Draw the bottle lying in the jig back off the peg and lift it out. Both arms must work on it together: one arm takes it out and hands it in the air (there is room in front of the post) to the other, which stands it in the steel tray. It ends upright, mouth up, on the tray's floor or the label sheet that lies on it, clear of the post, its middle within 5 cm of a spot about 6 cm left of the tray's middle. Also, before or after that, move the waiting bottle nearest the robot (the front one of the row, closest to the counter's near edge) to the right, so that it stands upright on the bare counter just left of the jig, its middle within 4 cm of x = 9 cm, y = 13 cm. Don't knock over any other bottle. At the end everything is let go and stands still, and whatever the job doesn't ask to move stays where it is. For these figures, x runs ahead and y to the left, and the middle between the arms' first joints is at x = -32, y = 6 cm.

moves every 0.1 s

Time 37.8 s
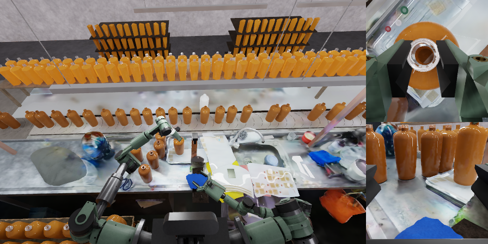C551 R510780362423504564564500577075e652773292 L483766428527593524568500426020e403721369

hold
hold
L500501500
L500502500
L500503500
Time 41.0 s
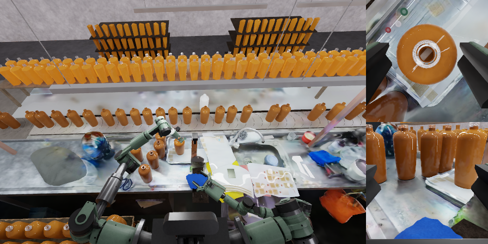C551 R510779362423504564564500577075e652773292 L482763427527593525567500426059e401720369

L480461480498501502500
L468473470497502504500
L459487462496503507500
L454496459494503508500
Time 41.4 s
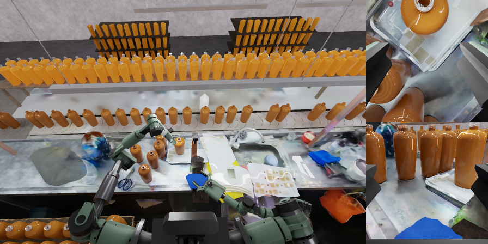C551 R510779362423504564564500577075e652773292 L468753413521596519565501424059e394717370

L455499458494504507500
L454502458494504507500
L454504458494503508500
L455505459494503508500
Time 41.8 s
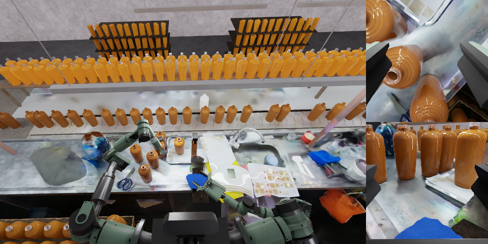C551 R510779362423504564564500577075e652773292 L450754395511599509561501421059e385720369

L457505460495504507500
L458506462495503506500
L460507463495503506500e483513493
L465512468496502505500e481515491
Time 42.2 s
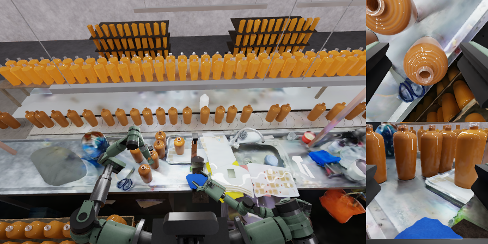C551 R510779362423504564564500577075e652773292 L433757379503600502557500418059e377725366

L470517472497502504500
L478517480
L486515487
L493508494
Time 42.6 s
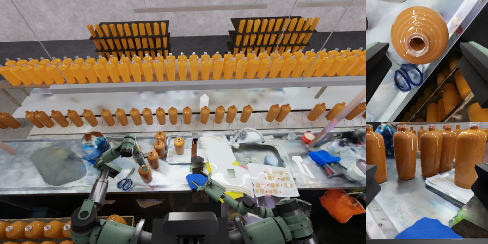C551 R510779362423504564564500577075e652773292 L425763372499600499556500417059e370730362

L498503498e493498499
Le495496500
hold
hold
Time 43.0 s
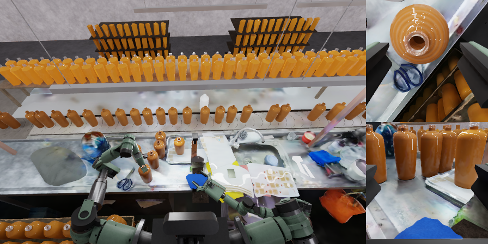C551 R510779362423504564564500577075e652773292 L424763372500600500556500417059e369730362

hold
L499503502
L499506504
L499508504
L499509504500499499500
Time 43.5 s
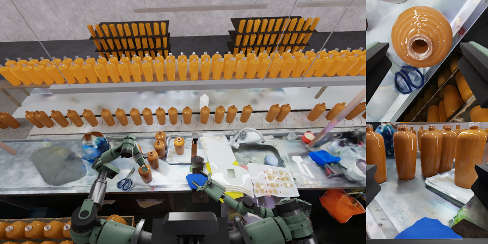C551 R510779362423504564564500577075e652773292 L424765373500600500556500417059e368731361

L499509503
L499509501
L499509500
L500510500
